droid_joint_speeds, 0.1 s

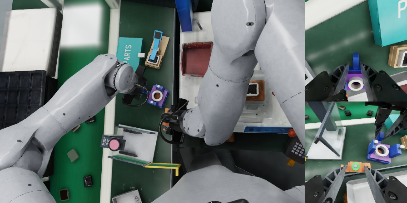R joints -7 -92 -67 -109 106 -24 -38, 223 60 9, 29 49 -82, 87 -50 0, 41. L joints 31 -55 10 -82 -167 -9 59, 351 110 -8, -7 -7 -100, 74 -67 0, 26. Camera 136 -40 829, 20 15 -97, -31 -93 -21

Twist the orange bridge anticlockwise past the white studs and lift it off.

[0.26, 0.09, -0.01, -0.38, -0.04, -0.05, -0.11, 0.46, 0.24, 0.22, -0.71, -0.36, 0.44, -0.04, 0.58, 0.67]
